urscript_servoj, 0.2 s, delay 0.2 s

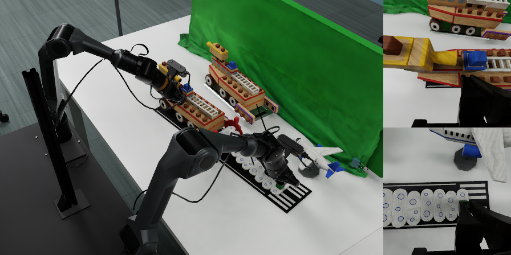R joints -2 118 -82 8 34 -16, 484 -300 43, 41 6 -91, 14 -99 0, 19. L joints -35 100 -67 37 40 -66, 390 132 108, 57 7 -82, 13 -99 1, 13. Camera -192 -832 994, 41 62 -67, 84 -55 0
servoj([-0.0383, 2.0584, -1.4278, 0.1425, 0.6016, -0.2876]) # right
rq_move(206) # right
servoj([-0.6184, 1.7490, -1.1755, 0.6536, 0.6971, -1.1538]) # left
rq_move(221) # left

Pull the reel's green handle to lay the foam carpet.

servoj([-0.1336, 2.0910, -1.4700, 0.2115, 0.6211, -0.4382]) # right
rq_move(255) # right
rq_move(255) # left
